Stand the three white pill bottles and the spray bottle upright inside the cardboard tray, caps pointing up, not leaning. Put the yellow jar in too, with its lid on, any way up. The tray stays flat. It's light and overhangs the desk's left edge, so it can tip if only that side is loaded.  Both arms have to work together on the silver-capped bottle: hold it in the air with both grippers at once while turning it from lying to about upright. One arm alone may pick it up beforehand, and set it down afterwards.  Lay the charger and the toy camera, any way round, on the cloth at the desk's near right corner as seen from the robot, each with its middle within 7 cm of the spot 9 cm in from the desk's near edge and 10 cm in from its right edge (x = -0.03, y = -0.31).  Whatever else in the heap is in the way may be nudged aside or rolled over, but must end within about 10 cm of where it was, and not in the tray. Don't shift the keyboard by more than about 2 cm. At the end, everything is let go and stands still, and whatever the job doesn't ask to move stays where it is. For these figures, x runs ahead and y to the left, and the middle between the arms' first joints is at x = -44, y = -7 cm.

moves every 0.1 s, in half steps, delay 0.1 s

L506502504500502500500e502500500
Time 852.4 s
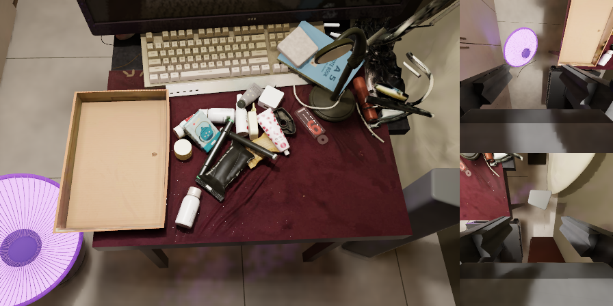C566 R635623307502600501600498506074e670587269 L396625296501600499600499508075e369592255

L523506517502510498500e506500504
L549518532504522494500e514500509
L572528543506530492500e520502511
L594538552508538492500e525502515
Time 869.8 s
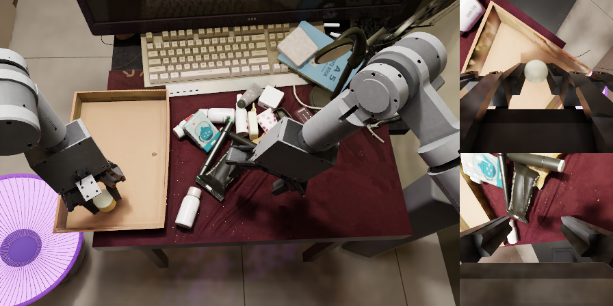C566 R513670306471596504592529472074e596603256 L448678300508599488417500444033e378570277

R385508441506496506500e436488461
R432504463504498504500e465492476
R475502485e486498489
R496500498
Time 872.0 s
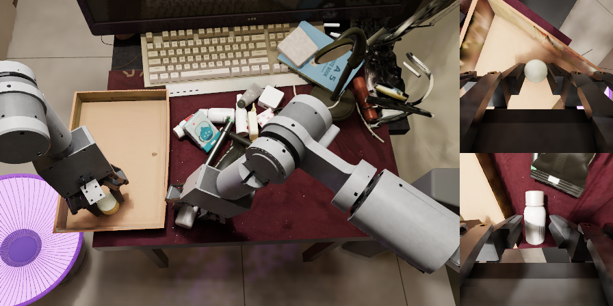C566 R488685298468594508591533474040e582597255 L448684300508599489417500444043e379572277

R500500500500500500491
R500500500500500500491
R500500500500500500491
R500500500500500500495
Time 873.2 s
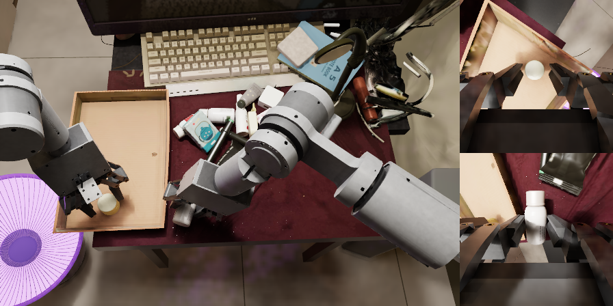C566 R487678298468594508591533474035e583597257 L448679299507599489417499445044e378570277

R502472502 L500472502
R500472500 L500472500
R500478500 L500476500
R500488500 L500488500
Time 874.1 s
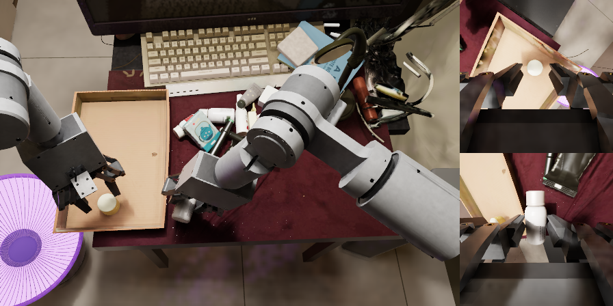C566 R487670298468594508591533477035e584596260 L448672299508599486418499443044e377567279

R514492493502480496500 L522488497484486489500
R516490493504478496500 L524488495483484487500
R512490495504482496500 L522490495484486489500
R512492495504482496500 L522488495484488489500
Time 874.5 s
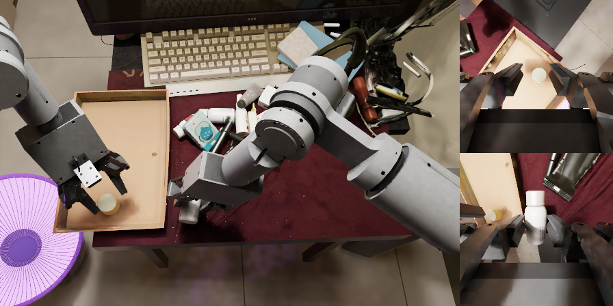C566 R490669297469595506594532490035e586596262 L452670299517596477423499436044e377567279

R514490495504476496500 L526486495483486487500
R514490497502480496500e513492521 L522488497484486489500
R512490495502482496500 L522490495484486491500
R514490495504478496500 L524488493482486489500
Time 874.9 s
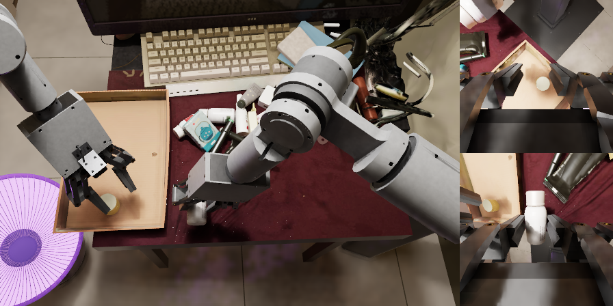C566 R493666295471596503596529507035e587595265 L458667298529590468431496427044e379569279

R512490495504482498500 L522490495486488489500
R514490495504482498500 L522490495486486489500
R516490495504478496500 L524488495482484489500
R512492495502482496500 L520490495484488491500
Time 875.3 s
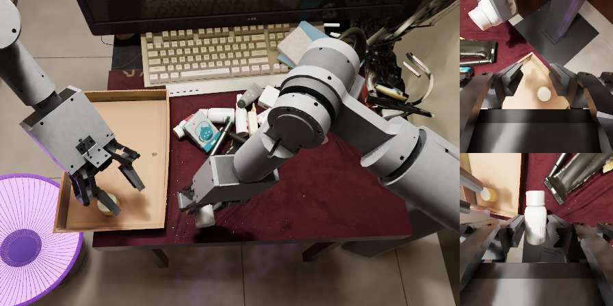C566 R495664294472596502594527521035e589594267 L462665297538584462438493422044e380570278

R512490495502482496500 L522488495484488489500
R514488495504478496500 L524486495483486487500
R512490497504482496500 L520490495484488489500
R512492495502482496500 L522490495484488489500
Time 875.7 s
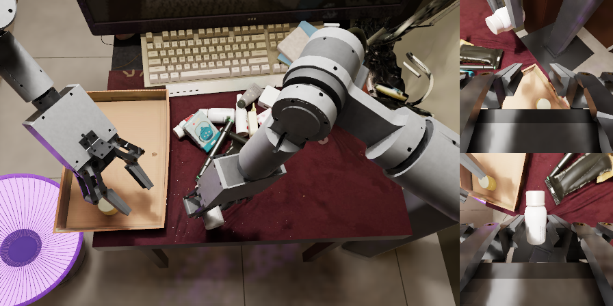C566 R498662293475597500591523535035e590593269 L467662296549576457446488417044e382573278

R514490493504476496500 L526488495482484489500
R512490495504480498500 L522490495484486491500
R512490495502482498500 L522488495484488489500
R516490495502478496500e498500500 L524486495483486487500
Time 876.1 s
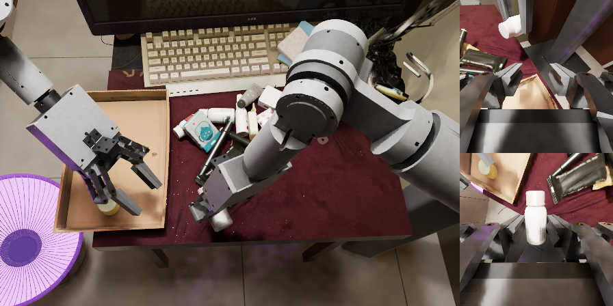C566 R501660292477597499584520550035e591592271 L472660295559566454453482414044e384576277

R514490497504482496500e496502496 L522490495484486489500
R510490494504482496500 L522490495484486489500
R514490493504478496500 L524488495482486489500
R512490495502482496500 L520488495484488491500
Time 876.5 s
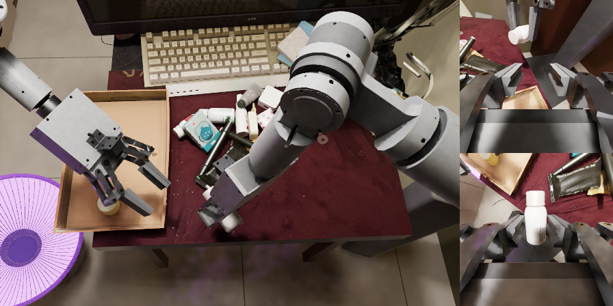C566 R504658290480598498575516565035e591591272 L478656294570554453462473411044e387579275

R512490497502480496500 L522488495484488489500
R514488495504478496500 L524488495483484487500
R514490495504482498500e500504496 L522490495484486489500
R514492495502480498500e498506494 L520490497484488491500
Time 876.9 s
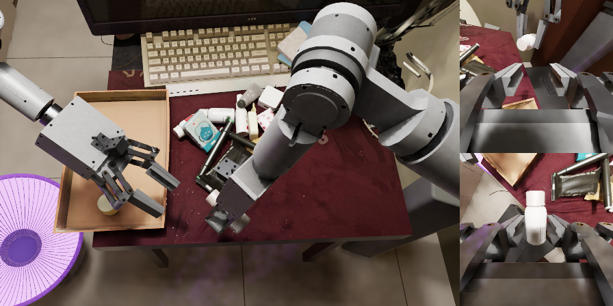C566 R507655290483599498564512575035e592590273 L483654294579542456469466411044e388583272

R514492493502480496500 L522486497484486489500
R512490495504482496500 L520490495486488489500
R510490496504482496500 L518492495486488491500
R510492496502484496500 L520490497486488491500
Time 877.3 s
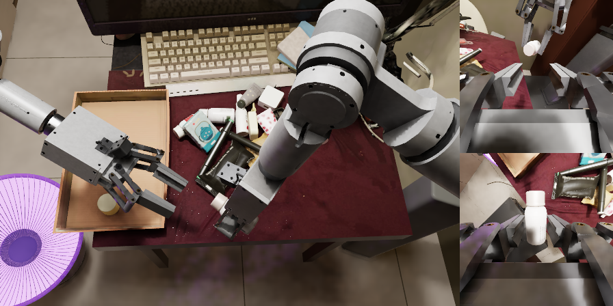C566 R510653288486599498553509584035e592590273 L487651293586532459474458413044e389587269

R510492494502486498500 L516492497488490491500
R510494496502486498500e498508492 L514492497488490491500
R506496498502492498500e495508488 L508496498492494496500
R504498498502494500500 L508498498494496498500
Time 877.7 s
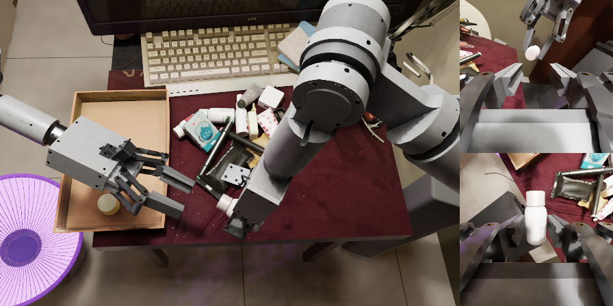C566 R512652288488599499545507589035e592589274 L490650292589525463477453415044e389590267

R506496496502490498500 L512494499492494496500
R506496496500490498500 L510494498492494494500
R504496498500492498500 L510496498494494494500
R504496498502492498500e496506490 L508496498494494496500
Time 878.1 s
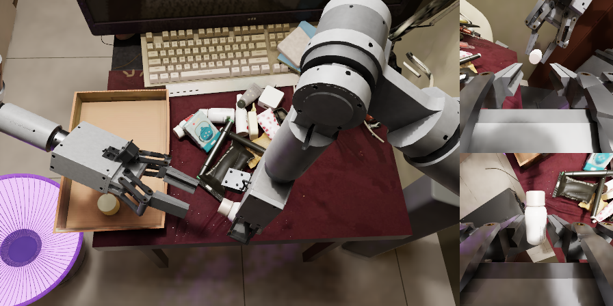C566 R513651287489599499539506592035e591590273 L492649292592519466480449416044e389591265

R504496496502492500500e497508488 L506496498494494498500
R504498496500494500500 L508496498494496498500
R504498498 L504498500
R504498498502496498500 L504498498498498498500
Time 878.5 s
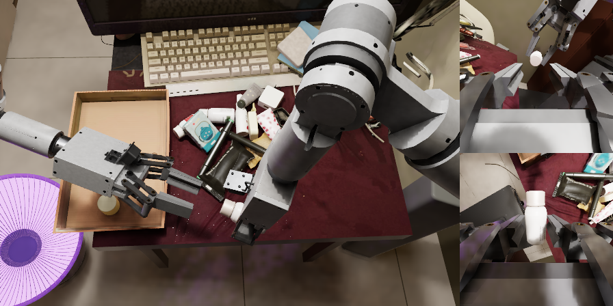C566 R514651287489599499535505594035e591590273 L494648292593516468481446418044e388593263

R502498498 L506498498496496496500
R502498498500496500500 L504498498496496498500
R504498500500494500500 L504498500496498498500
R502498498e495506488 L504498500
